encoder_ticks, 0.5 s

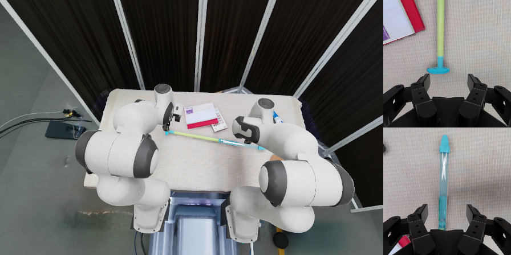R joints -1 -14 1 -158 0 144 49, 381 -250 162, 0 0 -100, -100 7 0, 62. L joints -4 -9 -4 -152 -1 143 44, 414 200 162, 0 0 -100, -100 8 0, 62. Camera -145 36 1195, 47 3 -88, 9 -100 2
2039,1884,2057,246,2053,3685,2604,62,2006,1951,2008,318,2035,3679,2544,62

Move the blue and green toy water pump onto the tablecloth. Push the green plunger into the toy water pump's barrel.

2035,2053,2061,252,2044,3850,2621,62,2003,2124,2002,350,2061,3821,2514,63
